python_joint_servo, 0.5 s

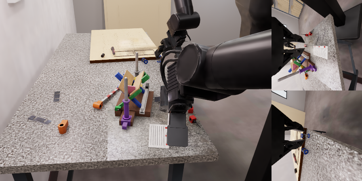R joints -106 -37 175 -127 -22 74 1, 329 -512 41, 40 -58 -71, 83 56 0, 38. L joints -26 88 -64 -135 -146 -14 26, 240 144 102, 6 -71 -71, 100 9 0, 25. Camera 242 755 499, 16 -86 -48, -98 -18 0
right.servo_j([-1.844, -0.653, 3.059, -2.216, -0.385, 1.298, 0.014])
right.gripper.move(0.038)
left.servo_j([-0.446, 1.534, -1.110, -2.362, -2.553, -0.250, 0.461])
left.gripper.move(0.025)

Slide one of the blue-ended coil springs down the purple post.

right.servo_j([-1.842, -0.652, 3.062, -2.214, -0.381, 1.300, 0.009])
right.gripper.move(0.000)
left.gripper.move(0.026)
